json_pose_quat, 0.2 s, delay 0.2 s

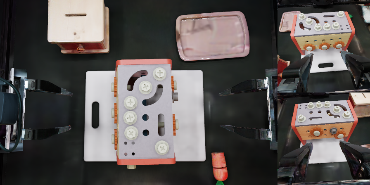R 22 -174 211, 0 85 -52, 100 0 0, 60. L 20 162 215, -1 -86 -52, -100 1 0, 61. Camera 1 4 698, 12 1 -99, 0 -100 -1
{"right": {"position": [0.022, -0.174, 0.211], "rotation": [0.346, -0.618, -0.616, -0.345], "gripper": 0.060}, "left": {"position": [0.020, 0.162, 0.215], "rotation": [0.349, 0.614, -0.617, 0.346], "gripper": 0.061}}

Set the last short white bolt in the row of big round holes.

{"right": {"gripper": 0.061}, "left": {"position": [0.021, 0.160, 0.209], "rotation": [0.345, 0.617, -0.619, 0.342]}}
